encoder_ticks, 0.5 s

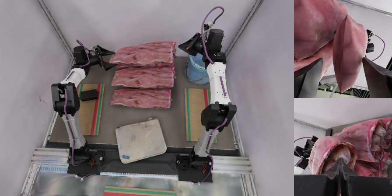R joints -1 114 121 -29 -35 39, 543 -201 343, 77 56 -31, 15 -63 -76, 0. L joints 5 127 98 13 65 -88, 546 186 222, 48 -87 -12, 27 1 96, 75. Camera -110 -48 968, 47 2 -88, 4 -100 0
2034,3341,3428,1715,1651,2496,0,2108,3494,3163,2193,2791,1042,75

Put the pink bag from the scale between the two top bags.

2034,3341,3428,1715,1647,2496,0,2112,3492,3164,2195,2802,1048,74
